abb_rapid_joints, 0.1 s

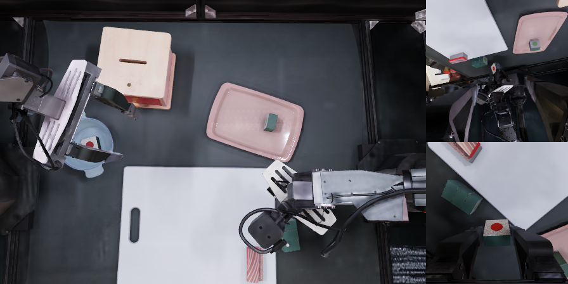R joints 1 -4 36 7 59 -43, -30 -182 82, -12 -3 -99, 75 65 -11, 36. L joints 31 -20 29 -31 57 -119, 82 121 244, -17 -59 -79, 95 -32 3, 59. Camera 2 -2 728, 14 -4 -99, -1 -100 4
T_ROB_R: MoveAbsJ [0.9,-4.2,35.9,7.1,59.2,-42.6], vmax, fine, tool0;
T_ROB_R: g_MoveTo 36.4;
T_ROB_L: MoveAbsJ [30.8,-19.8,28.9,-31.3,56.5,-119.4], vmax, fine, tool0;
T_ROB_L: g_MoveTo 59.1;

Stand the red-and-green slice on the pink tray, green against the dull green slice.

T_ROB_R: MoveAbsJ [-2.0,-2.9,33.1,6.5,61.0,-39.3], vmax, fine, tool0;
T_ROB_R: g_MoveTo 0.0;
T_ROB_L: MoveAbsJ [33.6,-24.7,34.1,-31.9,58.3,-117.8], vmax, fine, tool0;
T_ROB_L: g_MoveTo 59.6;
